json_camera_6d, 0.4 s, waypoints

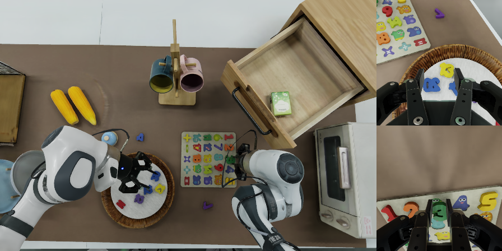R 189 141 816, -16 12 98, -16 98 -14, 24. L -137 191 724, 56 48 67, -41 87 -27, 49. Camera 859, 0 -15 -99
{"right": {"position": [0.189, 0.141, 0.816], "rotation": [0.974, 0.179, 0.138, -0.160, 0.977, -0.143], "gripper": 0.024}, "left": {"position": [-0.137, 0.191, 0.724], "rotation": [0.714, 0.123, -0.689, -0.414, 0.868, -0.274], "gripper": 0.049}}

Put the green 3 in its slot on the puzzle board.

{"right": {"position": [0.185, 0.142, 0.818], "rotation": [0.972, 0.185, 0.144, -0.165, 0.976, -0.141], "gripper": 0.000}, "left": {"position": [-0.133, 0.191, 0.727], "rotation": [0.711, 0.122, -0.693, -0.412, 0.871, -0.269], "gripper": 0.050}}
